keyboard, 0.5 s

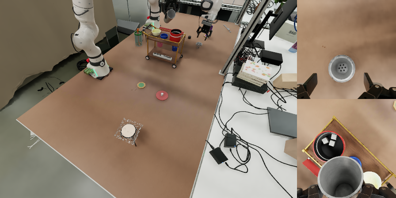R 161 399 1102, 0 100 -2, -96 0 -29, 63. L 551 686 1303, -23 94 -24, -73 0 69, 87. Camera 780, -1 80 60, 100 1 0

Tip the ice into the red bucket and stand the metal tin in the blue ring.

R> a21 f30 w3 k30 e1 l9 x41
